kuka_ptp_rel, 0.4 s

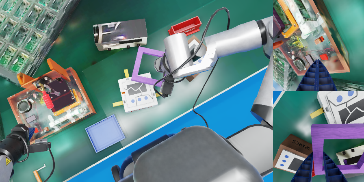R joints -78 -72 84 -123 108 -72 26, 321 -225 174, 8 -6 -100, 66 75 1, 22. L joints -39 93 -67 -98 -81 -26 23, 381 391 128, 36 -22 -91, -77 48 -42, 0. Camera 179 2 1071, 14 -8 -99, -49 -87 0

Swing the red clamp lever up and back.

R: PTP_REL {A1 3.77, A2 -13.07, A3 -3.08, A4 17.34, A5 -17.04, A6 8.08, A7 -16.79}
R: GRIP(0.0)
